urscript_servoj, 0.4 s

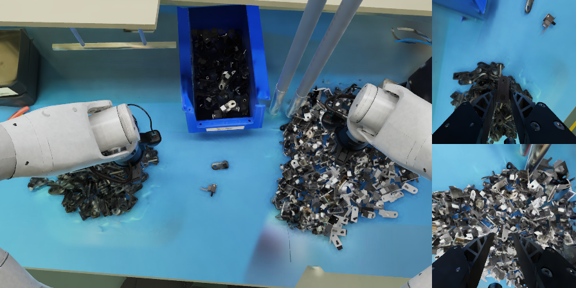R joints -141 54 104 -92 72 29 37, 420 -312 105, 0 0 -100, 91 -42 0, 37. L joints 138 55 -112 -114 -90 41 -15, 350 210 105, 0 0 -100, -91 -41 0, 20. Camera 149 -11 974, 29 2 -96, 7 -100 0
servoj([-2.4619, 0.9342, 1.8156, -1.6055, 1.2648, 0.4998, 0.6397]) # right
rq_move(141) # right
servoj([2.4054, 0.9669, -1.9484, -1.9852, -1.5712, 0.7160, -0.2594]) # left
rq_move(193) # left

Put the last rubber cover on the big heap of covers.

rq_move(139) # right
servoj([2.4553, 0.9470, -1.8760, -1.8535, -1.4437, 0.6280, -0.3662]) # left
rq_move(228) # left
